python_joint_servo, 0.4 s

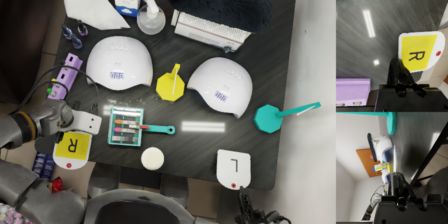R joints 46 -27 -36 10 92 61 47, 83 -282 64, 90 30 -31, -31 -3 -95, 3. L joints -80 82 -112 -20 -29 30 -43, 176 216 12, -14 -8 -99, -99 1 14, 1. Camera 146 30 859, 15 -9 -99, 17 -98 11
right.servo_j([0.812, -0.468, -0.622, 0.183, 1.602, 1.065, 0.817])
right.gripper.move(0.003)
left.servo_j([-1.392, 1.427, -1.961, -0.357, -0.503, 0.527, -0.750])
left.gripper.move(0.001)

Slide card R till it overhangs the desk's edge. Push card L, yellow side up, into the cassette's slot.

right.servo_j([0.829, -0.542, -0.674, 0.119, 1.629, 1.085, 0.796])
right.gripper.move(0.000)
left.servo_j([-1.395, 1.409, -1.957, -0.329, -0.508, 0.520, -0.773])
